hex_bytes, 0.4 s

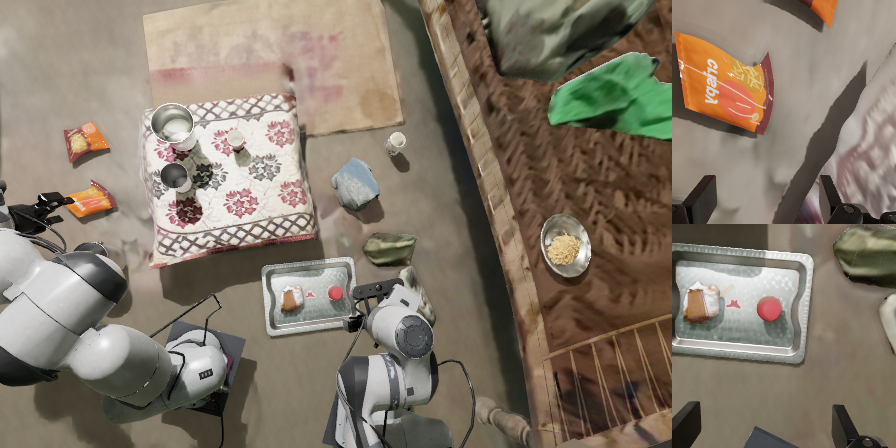R 234 1006 -102, 0 100 0, 98 0 18, 88. L -602 1187 190, 35 87 36, 58 -50 64, 70. Camera 1386, 15 98 14, 99 -15 0

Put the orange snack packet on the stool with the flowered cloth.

80080080080080080001996464F860766883783353
